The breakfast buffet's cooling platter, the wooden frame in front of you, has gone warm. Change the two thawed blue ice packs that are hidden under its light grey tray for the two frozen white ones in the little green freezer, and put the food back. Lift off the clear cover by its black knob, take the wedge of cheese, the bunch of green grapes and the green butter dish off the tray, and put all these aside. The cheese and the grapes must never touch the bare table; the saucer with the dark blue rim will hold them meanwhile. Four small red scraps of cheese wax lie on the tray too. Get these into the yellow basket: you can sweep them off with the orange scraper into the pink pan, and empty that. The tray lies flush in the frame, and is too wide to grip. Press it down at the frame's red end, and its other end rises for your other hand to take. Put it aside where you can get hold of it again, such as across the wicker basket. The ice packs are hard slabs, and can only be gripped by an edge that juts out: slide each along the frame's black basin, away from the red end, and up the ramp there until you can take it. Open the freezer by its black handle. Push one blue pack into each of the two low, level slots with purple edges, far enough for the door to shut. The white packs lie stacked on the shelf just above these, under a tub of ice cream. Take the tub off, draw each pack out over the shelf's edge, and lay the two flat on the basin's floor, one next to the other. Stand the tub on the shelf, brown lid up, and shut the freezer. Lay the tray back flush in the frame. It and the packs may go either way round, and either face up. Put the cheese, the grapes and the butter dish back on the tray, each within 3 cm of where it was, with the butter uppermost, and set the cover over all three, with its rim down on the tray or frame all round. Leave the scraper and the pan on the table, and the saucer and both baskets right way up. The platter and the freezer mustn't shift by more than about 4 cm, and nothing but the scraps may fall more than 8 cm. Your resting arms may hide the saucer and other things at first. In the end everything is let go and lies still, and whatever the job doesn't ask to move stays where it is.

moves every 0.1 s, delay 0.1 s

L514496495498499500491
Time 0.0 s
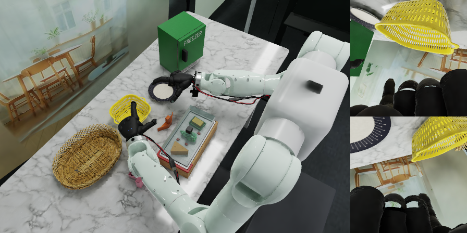C555 R487742450432549445571524434093e619709434 L464739412538561569422481560094e520707295

L527493490495498500491
L536492488495498499500
L523495492497499499500
L523496492497499500491
L528493489495498500491
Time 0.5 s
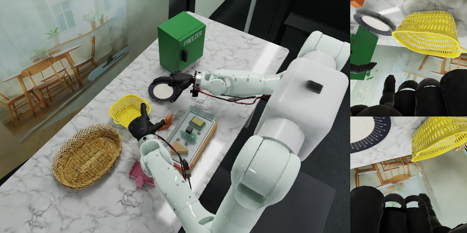C555 R487742450432549445571524434093e619709434 L474736409536565566420485558083e525706287

L537492488494498499500
L523495492497499500500
L523495492497499499492
L528494489495498499492
L537491488495498499500
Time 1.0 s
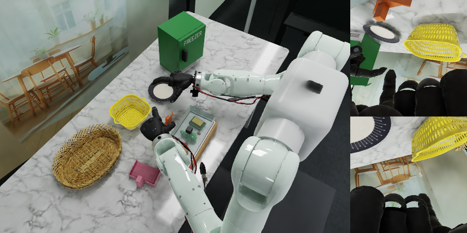C555 R487742450432549445571524434093e619709434 L487733404534570562418490556070e531704280

L524495493497499500500
L525495493497500499492
L529494489495498499492
L534492489495498499500
L524494493497499499500
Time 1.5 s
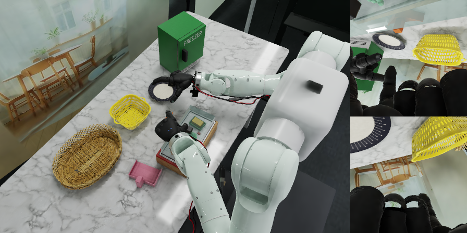C555 R487742450432549445571524434093e619709434 L501729399532575558415495553061e537701273

L520496495498500499491
L518497494497499500491
L518496494
L516496495498500499500
L512498496
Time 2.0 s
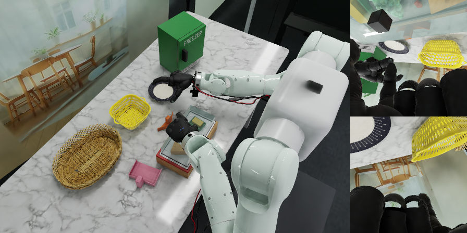C555 R487742450432549445571524434093e619709434 L510727396531577555414498552051e540700270

L510498497499500499500
L508499497498499500500
L508499497
L509498498
L508499498499500499500
